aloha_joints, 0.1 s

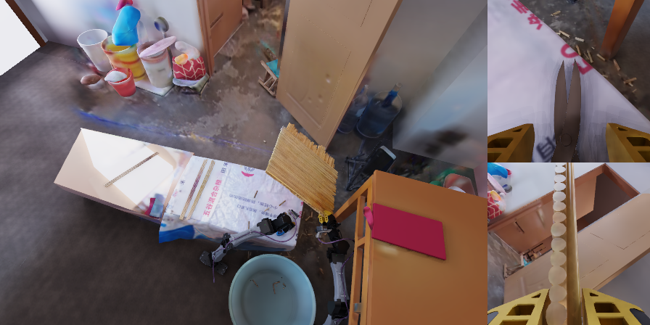R joints 27 117 118 24 -26 -54, 487 -68 520, 52 76 38, 14 -52 84, 17. L joints -41 116 132 -55 -14 -10, 428 73 339, 73 -32 -61, -41 -91 -1, 47. Camera -134 70 1772, 45 28 -85, 52 -85 0
[-0.719, 2.023, 2.301, -0.954, -0.239, -0.177, 0.50, 0.473, 2.043, 2.067, 0.413, -0.457, -0.942, 0.19]

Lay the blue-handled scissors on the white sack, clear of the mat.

[-0.702, 2.034, 2.297, -0.943, -0.184, -0.145, 0.49, 0.473, 2.043, 2.067, 0.413, -0.457, -0.942, 0.00]
